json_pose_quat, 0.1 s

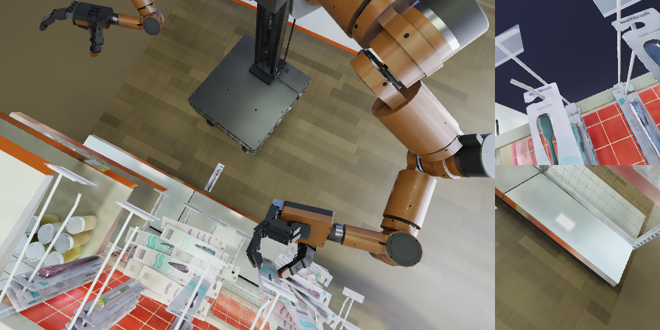R 482 -552 721, 70 13 -71, -14 99 5, 150, tips -94 -46 167, -185 -207 114, -161 -231 111, -37 -90 44, -19 -109 35. L 674 574 1011, 93 22 29, 11 -94 33, 45, tips -92 74 148, -110 131 148, -75 137 148, -37 91 42, -19 109 35. Base. Head 24 29. Camera 591 439 1605, -14 -11 -98, -61 79 0
{"right": {"position": [0.482, -0.552, 0.721], "rotation": [0.380, -0.054, 0.922, 0.050], "gripper": 0.150, "thumb": [-0.094, -0.046, 0.167], "index": [-0.185, -0.207, 0.114], "middle": [-0.161, -0.231, 0.111], "ring": [-0.037, -0.090, 0.044], "little": [-0.019, -0.109, 0.035]}, "left": {"position": [0.674, 0.574, 1.011], "rotation": [0.051, 0.573, 0.171, 0.800], "gripper": 0.045, "thumb": [-0.092, 0.074, 0.148], "index": [-0.110, 0.131, 0.148], "middle": [-0.075, 0.137, 0.148], "ring": [-0.037, 0.091, 0.042], "little": [-0.019, 0.109, 0.035]}, "base": [0.000, 0.000, 0.000], "head": [0.421, 0.499]}

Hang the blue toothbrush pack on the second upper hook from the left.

{"right": {"rotation": [0.380, -0.054, 0.922, 0.051], "index": [-0.184, -0.207, 0.115], "ring": [-0.037, -0.091, 0.043], "little": [-0.019, -0.109, 0.034]}, "left": {"position": [0.672, 0.574, 1.022], "rotation": [0.049, 0.583, 0.175, 0.792], "gripper": 0.044, "thumb": [-0.092, 0.074, 0.149], "index": [-0.110, 0.132, 0.148], "middle": [-0.075, 0.138, 0.148], "ring": [-0.037, 0.090, 0.042], "little": [-0.018, 0.109, 0.035]}}
